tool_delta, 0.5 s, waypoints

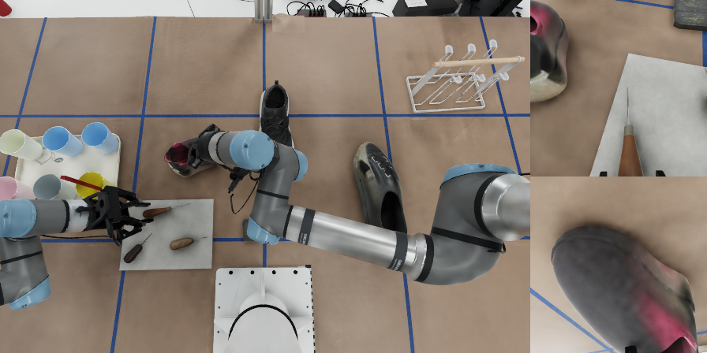R -196 751 303, -58 75 33, -47 2 -88, 0. L -334 826 125, 55 82 16, 27 0 -96, 46. Camera 859, 1 96 27, 100 -1 0

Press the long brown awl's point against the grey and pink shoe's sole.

R504501501500501500499 L493501509500500500499
